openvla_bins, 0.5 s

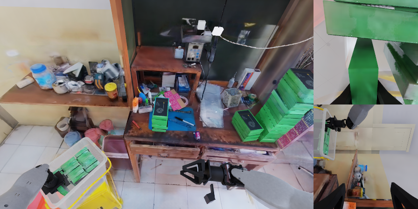R 111 265 621, -100 -8 5, 1 -68 -73, 60. L -553 471 882, -3 68 73, 62 -56 55, 25. Base. Camera 803, 1 -68 -73

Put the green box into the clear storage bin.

128 128 128 128 128 128 171 130 130 130 128 128 127 126 128 128 128
